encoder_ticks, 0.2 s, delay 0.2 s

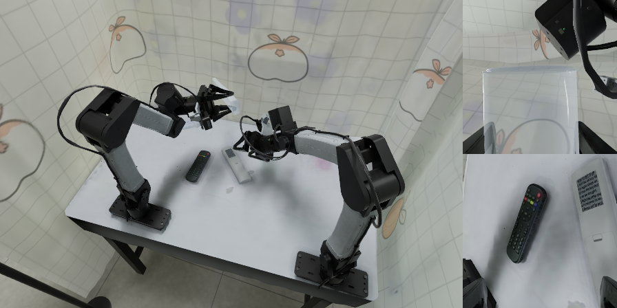R joints 40 98 62 -13 -32 33, 275 35 132, 9 77 -64, 36 -62 -70, 74. L joints -11 89 36 79 64 60, 311 97 299, 22 -96 19, -6 -21 -98, 51. Camera -295 -103 812, 61 20 -77, 31 -95 1
2501,3160,2750,1903,1681,2427,74,1927,3061,2461,2943,2777,2734,51

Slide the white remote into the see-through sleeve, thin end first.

2604,3123,2656,1951,1941,2317,74,1936,3062,2460,2934,2785,2726,10
